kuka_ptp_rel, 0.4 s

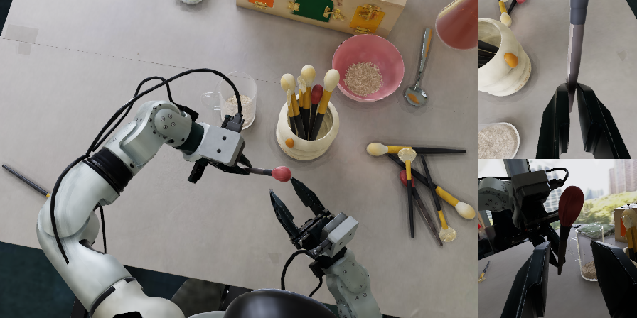R joints -3 -19 28 -26 27 0 17, 249 21 161, 61 76 23, 79 -57 -22, 34. L joints -66 70 -60 8 -45 2 -69, 279 93 120, -6 -78 -62, -99 14 -7, 7. Camera 91 54 908, 24 6 -97, 25 -97 0

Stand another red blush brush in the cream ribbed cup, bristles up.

R: GRIP(33.6)
L: PTP_REL {A1 0.06, A2 0.24, A3 -0.02, A4 -0.32, A5 -0.09, A6 0.00, A7 0.11}
L: GRIP(0.0)
